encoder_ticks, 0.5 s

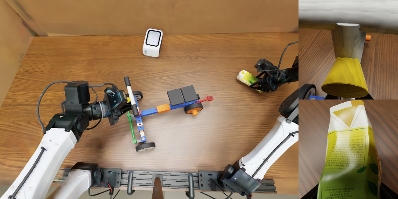R joints -36 143 118 -71 -29 -88, 425 -455 38, 23 43 -87, 79 -60 -8, 55. L joints -2 62 35 -21 55 42, 248 100 200, 35 -84 -42, -92 -38 0, 14. Camera 42 6 748, 38 5 -92, 2 -100 -5
1642,3679,3393,1246,1713,1048,55,2021,2754,2447,1805,2671,2526,14

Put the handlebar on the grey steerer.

1764,3315,3075,1313,1708,1191,50,2021,2754,2447,1805,2671,2526,0
